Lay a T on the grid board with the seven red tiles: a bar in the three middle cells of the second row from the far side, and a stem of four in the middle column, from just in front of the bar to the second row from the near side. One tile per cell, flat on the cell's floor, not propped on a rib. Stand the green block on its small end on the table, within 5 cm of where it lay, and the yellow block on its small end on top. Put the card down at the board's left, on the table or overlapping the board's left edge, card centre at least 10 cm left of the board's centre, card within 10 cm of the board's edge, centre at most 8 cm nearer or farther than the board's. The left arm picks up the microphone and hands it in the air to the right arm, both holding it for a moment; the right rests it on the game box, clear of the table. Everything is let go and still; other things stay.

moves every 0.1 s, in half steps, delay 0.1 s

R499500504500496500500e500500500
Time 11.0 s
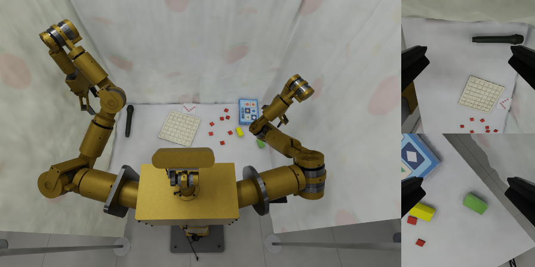C563 R605779409502600503574501432092e572733374 L372718397497600499497501600092e418666373

R500502515502488501500e504500501
R496506528502474499500e506502502
R492510541502460499500e508502502
R486514552504448499500e511502503
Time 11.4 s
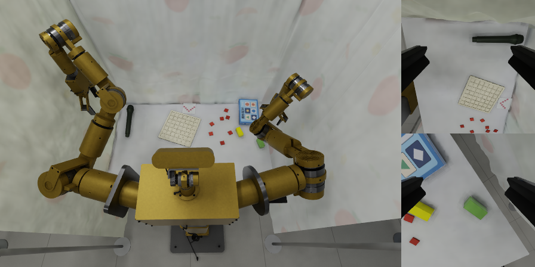C563 R604780413502600504584501445092e573733374 L372718397497600499497501600092e418666373

R479516563504438499500e516504503
R468520566506430500500e518504503
R457526566508426502500e520504504
R443530566507422504500e521502506
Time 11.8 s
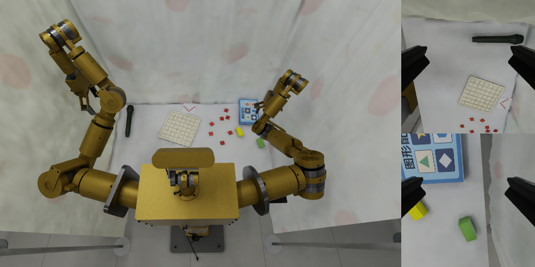C563 R598784427498600509600502495092e576733375 L372718397497600499497501600092e418666373

R430536558506418508500e523502507
R420538549507418511500e525502506
R413538539509420513500e525504506
R406540528509422517500e525502506
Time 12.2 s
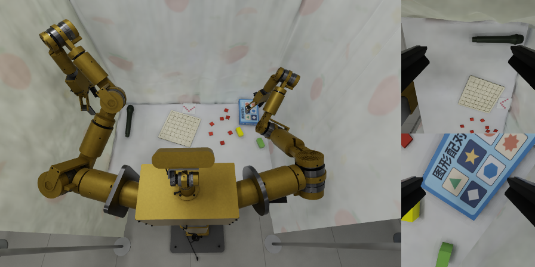C563 R581792440485598510582506557092e580734376 L372718397497600499497501600092e418666373

R406538516508428521500e525502506
R407534503510434524500e524502505
R410532494511440524500e524504503
R416526489511446524500e524502503
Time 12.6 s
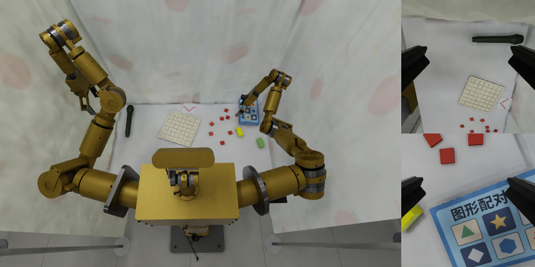C563 R559800443464593505536509593092e585735376 L372718397497600499497501600092e418666373

R425522486510454524500e522500504
R436516485507464525500e520498504
R446510486508472523500e518500501
R455506489507478519500e516502501
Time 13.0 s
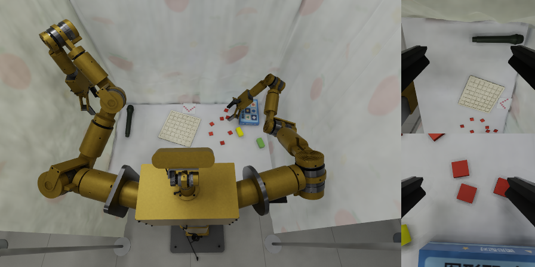C563 R542805439447585496501505600092e590735377 L372718397497600499497501600092e418666373

R467504490506484514500e512500502
R479502494505490512500e508502500
R488500498502494507500e506500502
Re502498501
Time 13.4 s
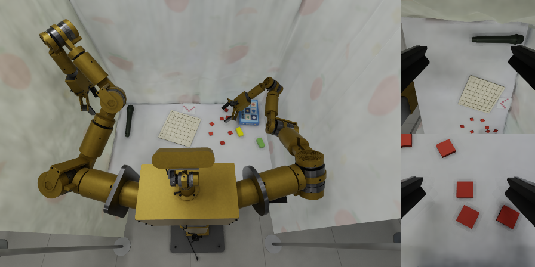C563 R535806437439579493488500599092e592735377 L372718397497600499497501600092e418666373

R501496504
R501496504
R499496504
R499496504
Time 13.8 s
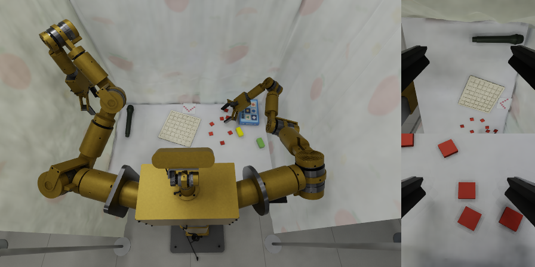C563 R535806437439579492488500599092e592735377 L372718397497600499497501600092e418666373

R499496502
hold
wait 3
R500502500500500500460
R500504500500500500460
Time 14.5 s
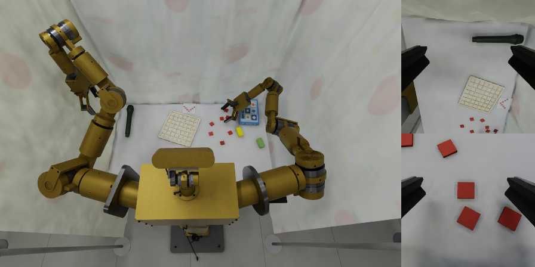C563 R535806437439579492488500599086e592735377 L372718397497600499497501600092e418666373

R500506500500500500460
R502506501500502500475
R500504500500500500492
R500506500
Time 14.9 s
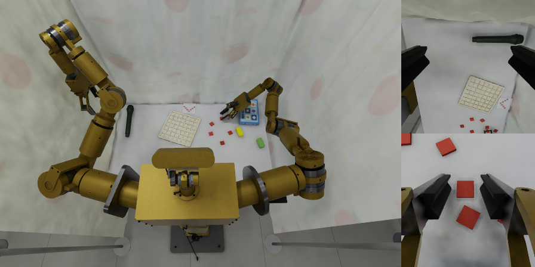C563 R535807437439579493488500599037e592735377 L372718397497600499497501600092e418666373

R501506498
R500504500
R500504500
R500504500
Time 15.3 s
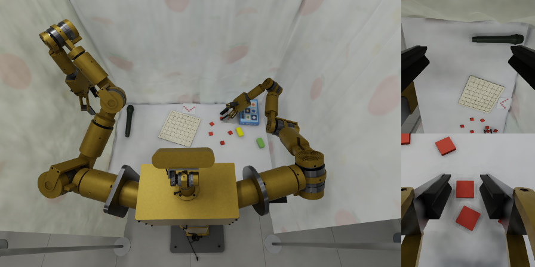C563 R535807437439579493488500599037e593735377 L372718397497600499497501600092e418666373

R502506501
R502504501
R500504500
R500506500
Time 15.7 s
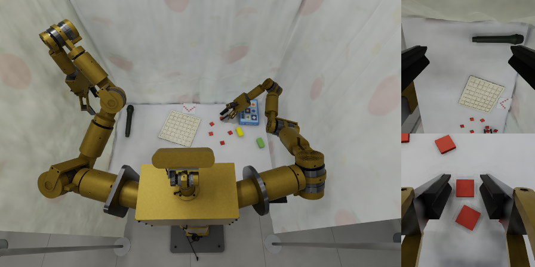C563 R535808437439579493488500599037e593735377 L372718397497600499497501600092e418666373

R500506500
hold
R500502500
R500504500
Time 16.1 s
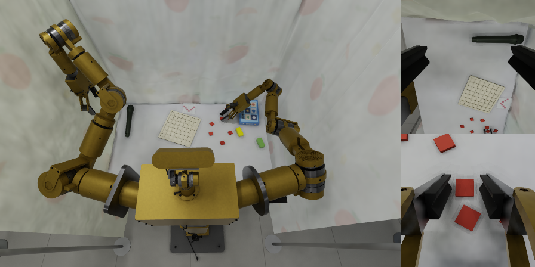C563 R535809437439579493488500599037e593735377 L372718397497600499497501600092e418666373

hold
R500502500
R500504500
R500504500
R500504500
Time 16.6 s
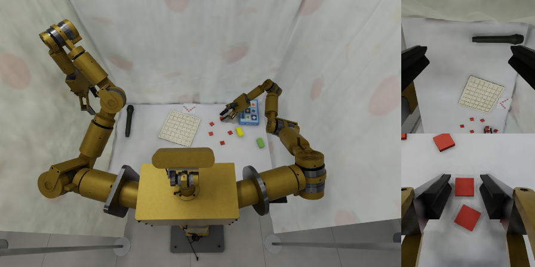C563 R535810437439579493488500599037e593735377 L372718397497600499497501600092e418666373

R500504500
R500504500
hold
R500504500
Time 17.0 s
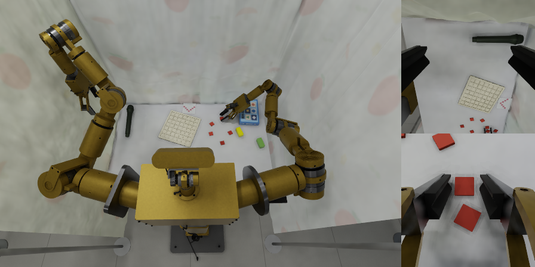C563 R535811437439579493488500599037e593735377 L372718397497600499497501600092e418666373

hold
R500502500
R500500500
hold
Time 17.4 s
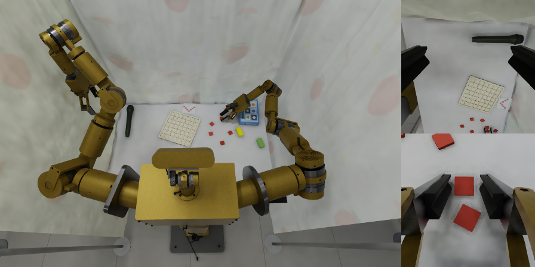C563 R535811437438578493488500599037e593735377 L372718397497600499497501600092e418666373

hold
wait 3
R500500500500500500483
R500500500500500500483
R500500500500500500490
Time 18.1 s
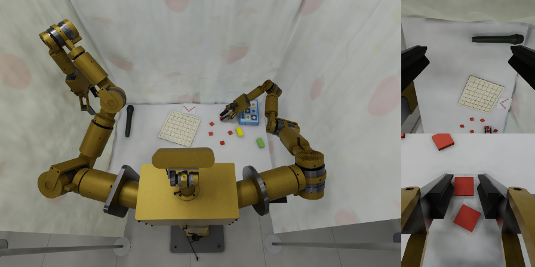C563 R535811437438578493488500599027e593735377 L372718397497600499497501600092e418666373

hold
hold
hold
R500490500500500500506
R500480500
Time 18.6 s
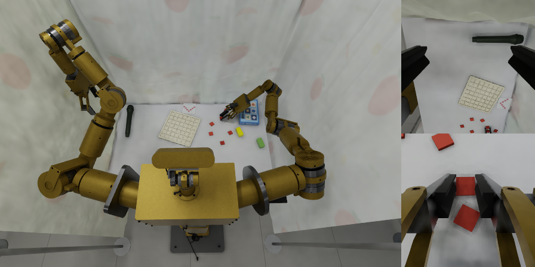C563 R535810437438578493488500599024e593735377 L372718397497600499497501600092e418666373

R489466497
R475452493
R483470495
R494494500
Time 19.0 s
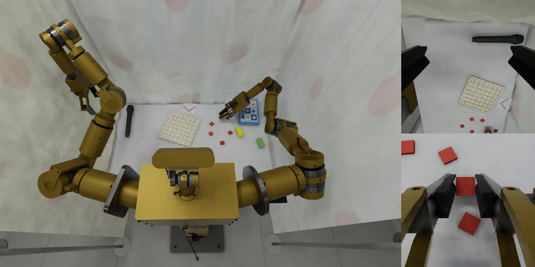C563 R533804436439579493488500599024e591736376 L372718397497600499497501600092e418666373

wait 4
R496500499e498500499
R486500498499502498500e494500500
R472500496497504495500e488496498
R457500491495504494500e482494499
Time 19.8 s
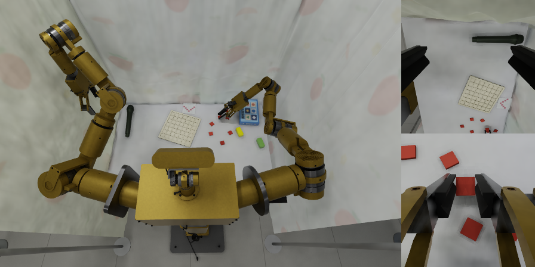C563 R530804435440579493490501599024e589736376 L372718397497600499497501600092e418666373

R445500488493504494500e475490499
R435498487494506492500e471490498
R424498483497508491500e468492495
R417498477497508491500e464492493
